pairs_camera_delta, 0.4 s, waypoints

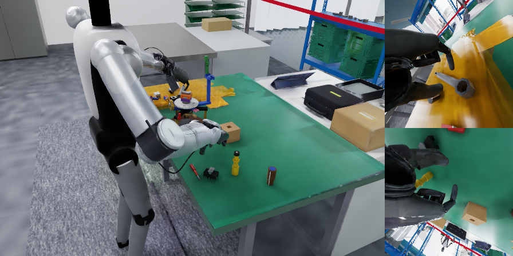R 61 82 1251, -4 82 57, 54 -46 70, 47, tips 79 127 73, 41 141 146, 26 99 68, 2 107 72, -20 113 68. L -68 -224 1789, 2 76 65, -99 -6 10, 39, tips 54 -122 96, 5 -136 149, -8 -97 68, -29 -99 69, -49 -97 67. Camera 768, 0 -86 -51

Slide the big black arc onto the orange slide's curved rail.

R: position x=+7 y=+57 z=-73 rotation rx=-9.3 ry=+0.8 rz=-12.8 grip=+5 index index_x=+0 index_y=+0 index_z=+0 middle middle_x=+0 middle_y=+0 middle_z=+0 ring ring_x=+0 ring_y=+0 ring_z=+0 | L: position x=+0 y=+0 z=+0 grip=+5 thumb thumb_x=+0 thumb_y=+0 thumb_z=-1 index index_x=+0 index_y=+1 index_z=+0 little little_x=+0 little_y=+0 little_z=+0
